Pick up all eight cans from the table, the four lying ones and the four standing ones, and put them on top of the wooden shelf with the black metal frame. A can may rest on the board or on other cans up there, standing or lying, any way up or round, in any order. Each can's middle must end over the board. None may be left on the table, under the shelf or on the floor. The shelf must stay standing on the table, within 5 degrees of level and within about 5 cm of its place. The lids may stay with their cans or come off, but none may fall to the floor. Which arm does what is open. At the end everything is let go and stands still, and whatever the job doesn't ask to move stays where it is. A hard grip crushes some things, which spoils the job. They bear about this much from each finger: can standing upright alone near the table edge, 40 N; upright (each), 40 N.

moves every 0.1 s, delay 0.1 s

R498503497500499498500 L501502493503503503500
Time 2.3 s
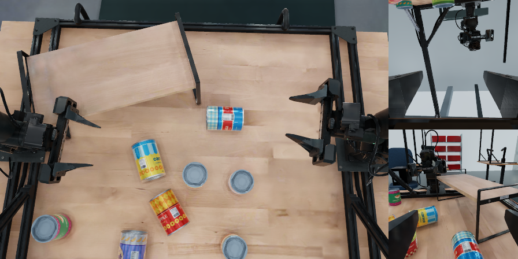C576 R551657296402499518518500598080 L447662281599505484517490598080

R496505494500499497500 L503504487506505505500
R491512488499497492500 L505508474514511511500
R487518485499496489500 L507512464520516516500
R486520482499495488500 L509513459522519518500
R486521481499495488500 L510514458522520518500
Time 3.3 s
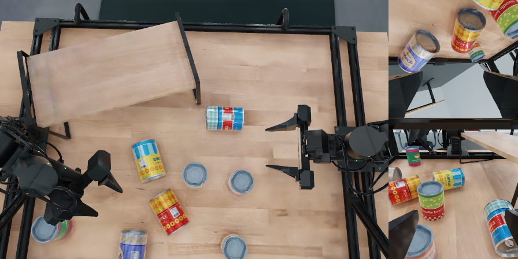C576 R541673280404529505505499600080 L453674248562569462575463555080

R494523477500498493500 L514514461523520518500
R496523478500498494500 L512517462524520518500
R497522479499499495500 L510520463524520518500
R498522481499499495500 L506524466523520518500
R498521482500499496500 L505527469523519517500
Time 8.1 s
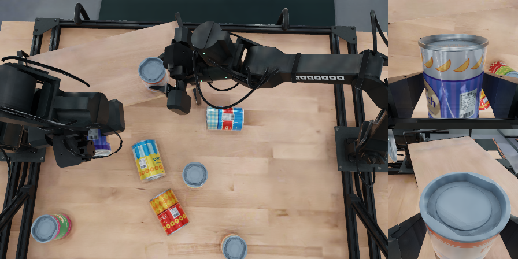C576 R473661325411545510510498600061 L446660291517598502597483515067

R464499549 L483507553501496499490
R469501545 L484510548
R478506530 L489515532
R485512520 L493519520
R493514509 L497517508
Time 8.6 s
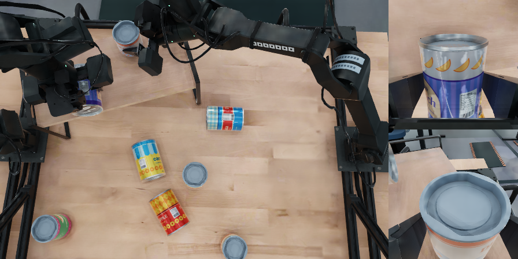C576 R459663347411544509510500599061 L439664313519598502596481519067

R497513502 L499512504
R500509499 L501507500
R500504500 L501505500
R499503499499499500519 L500502500500499500514
R499500499500499501519 L500501500500499500514
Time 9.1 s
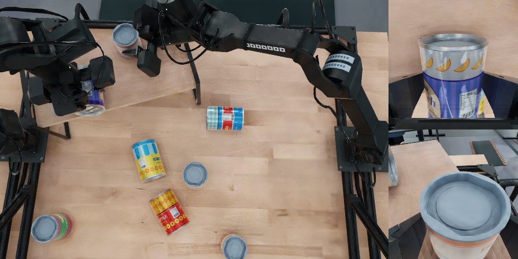C576 R458668348411544509510500600062 L439669315519598502596481519067

R500500500500500501515 L500500500500499500511
hold
hold
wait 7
R504494500 L499494500
R508490499 L498488499
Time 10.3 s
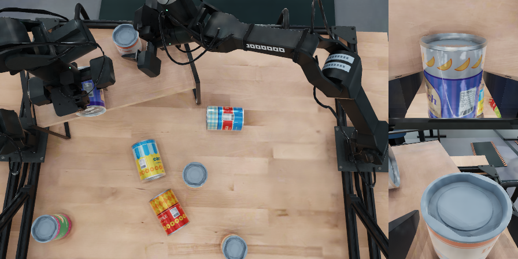C576 R458668348410543508509500600078 L438669315519598502596481520079

R520478498 L495474497502500500500
R529470496 L493462495504499501500
R541473484501498499500 L496469478507501501500
R549482473501497498500 L499482462508503501500
R548495460502496496500 L499498449500511499500
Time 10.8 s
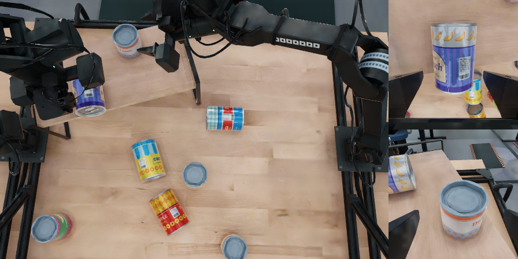C576 R472656344410544508509499600078 L437656309517598509597481517079

R543502452502495494500 L497507444490516497500
R536510445502494493500 L493516443484521498500
R531515442502494492500 L490520445482521499500
R526521441502494492500 L485525448482521502500
R523524441501494493500 L481527450482521504500
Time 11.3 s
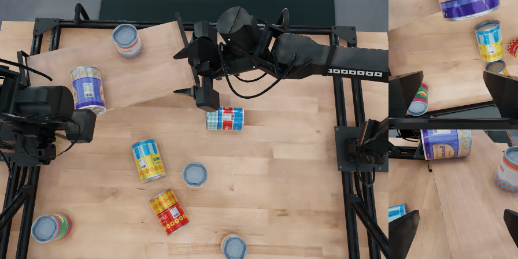C576 R490658317415553501498496600078 L432662282519597485598480493079

R520528441500494494500 L478529452483520507500
R518529441500494494500 L476529453483519509500
R518533444499494494500 L476528453484518512500
R519535445499493494500 L476528452484518514500
R520536449498493495500 L478527453484516515500
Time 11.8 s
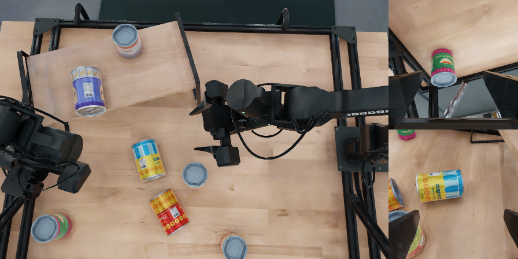C576 R500673288422562492487496599078 L420676258494589454594489466079

R520536451498493495500 L479526453485514515500
R515527464498496497500 L485520465490510511500
R511519476499497498500 L490513477493507508500
R505509490 L496506490497503504500
R502504496 L499502496
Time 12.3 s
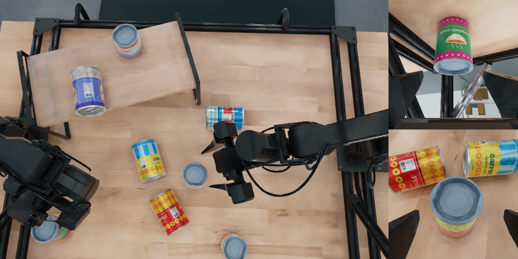C576 R508686269427566484478500598078 L412686242468575443587499451079

R500500501 L500501500
hold
hold
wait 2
R492511498 L497512494
R485522497 L495523488
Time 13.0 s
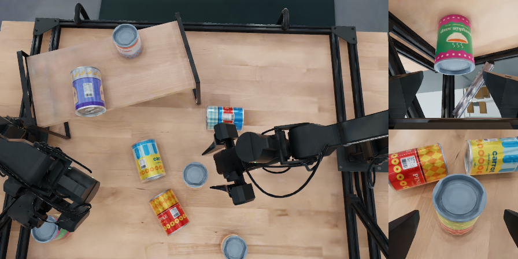C576 R507687269427566484478500598078 L412687241467575443587500450079

R480529495 L493531485
R479531495 L493532484
R485523496 L494524489
R490513498 L496514493
R495506499500501500478 L499506497500500500478
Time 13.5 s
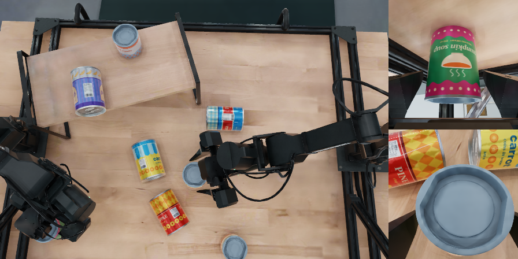C576 R500700267427566484478500597078 L409700235468575443587500451079

R498503499500500500478 L498503499500500500478
R499500500500500500480 L500500500500500500480
R500499500500500500487 L499500500500500501488
R500488500500500500487 L500489500500500500488
R500478501500500500488 L500478501500500500488
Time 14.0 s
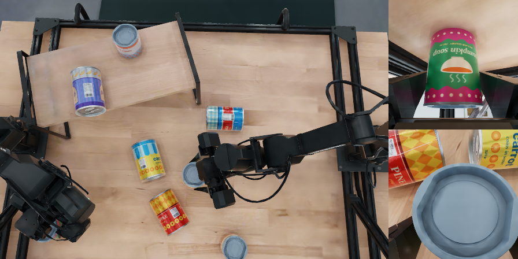C576 R499700267427567484478500598063 L408700234468575443587500451063

R500469500 L500469500
R500467500 L500467500
R500479500 L500479499
R500492500 L500492500
hold
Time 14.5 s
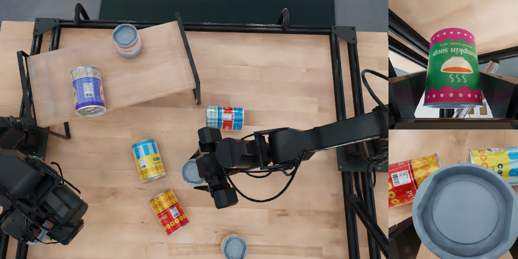C576 R498688267427567484479500598063 L408689235467575443587500451063

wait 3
R498495505500501500490 L501494505500495500490
R496491511500503500490 L502489511500490500490
R492482523501506501490 L504482523500479501490
R489476533501508501490 L506476533500470501490
R489473539501509501490 L507473538500465501490
